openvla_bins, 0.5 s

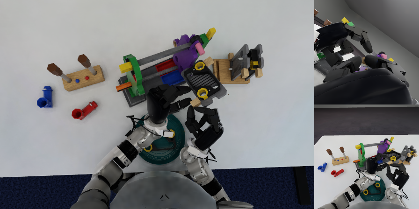R 107 4 543, -48 -88 -1, 72 -39 -57, 8, tips -12 69 124, -8 83 116, -48 41 56. L 86 -26 555, 90 -42 9, -16 -53 -84, 45, tips 11 50 125, 12 103 133, 47 35 55. Camera 692, 1 -20 -98

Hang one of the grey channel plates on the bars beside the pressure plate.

128 128 128 128 128 128 1 128 128 128 128 128 128 128 128 128 129 128 128 128 128 128 135 128 128 128 128 128 128 128 128 128
